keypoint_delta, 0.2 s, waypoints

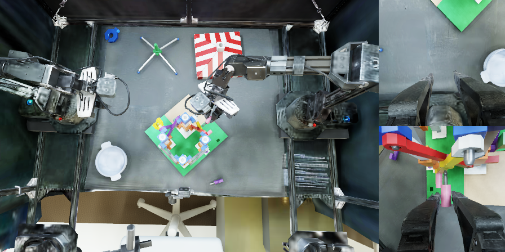R 70 771 167, -23 83 -51, -65 26 71, 13. L -273 719 216, 34 94 -1, -2 0 -100, 28. Camera 935, 0 98 18, 100 0 0

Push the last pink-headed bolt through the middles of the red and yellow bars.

R498502499492504509509497491 L500500500500500495500500504
